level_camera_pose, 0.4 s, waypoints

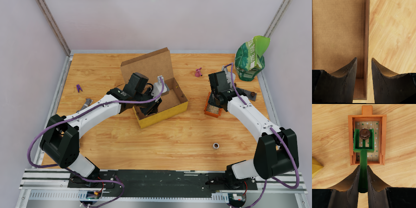R 269 838 496, 21 78 59, 94 2 -35, 13. L -14 823 450, 66 71 26, 41 -5 -91, 23. Camera 956, -1 87 50, 100 1 0
R567710374521578559594502465013 L496706362566571526541495409023

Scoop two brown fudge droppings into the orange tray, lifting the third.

R568711374515588545594501466000 L496706362566571526541495409024
